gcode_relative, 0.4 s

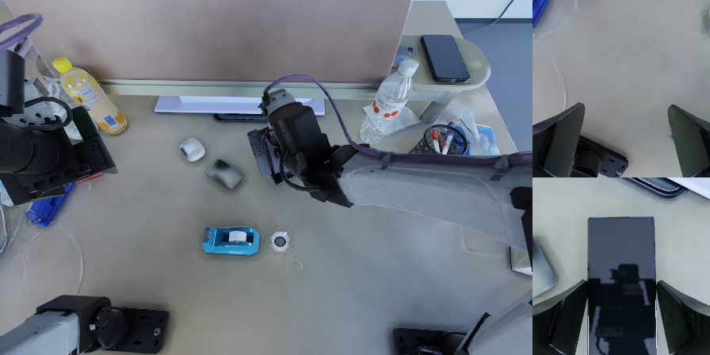R 378 20 63, 72 39 -57, 48 -88 0, 72. L 233 344 185, 44 26 -86, 50 -87 -1, 87. Camera 55 5 554, 46 6 -89, 6 -100 -3

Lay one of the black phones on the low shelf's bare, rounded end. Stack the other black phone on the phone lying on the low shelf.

T1 G91 G1 X-2.2 Y-47.2 Z55.8 A0.3 B0.1 C-3.0 S59.6
